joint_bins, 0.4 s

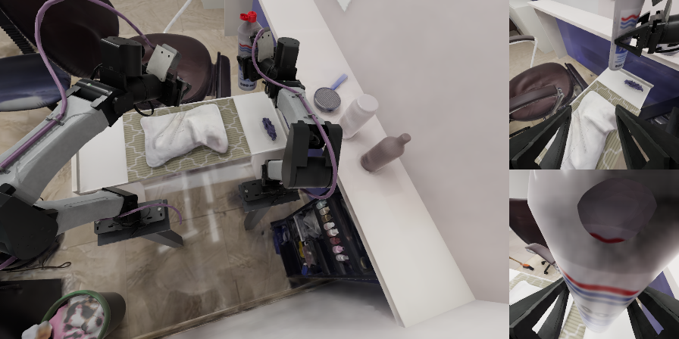R joints -11 66 40 7 -28 -8, 378 -223 268, 91 31 -29, 31 -95 -1, 67. L joints -32 65 56 -24 12 6, 284 7 282, 58 -62 -53, -72 -69 2, 59. Camera -209 -23 780, 35 -21 -91, -25 -96 13

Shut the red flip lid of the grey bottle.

134 156 132 140 89 110 75 128 131 131 130 129 129 170
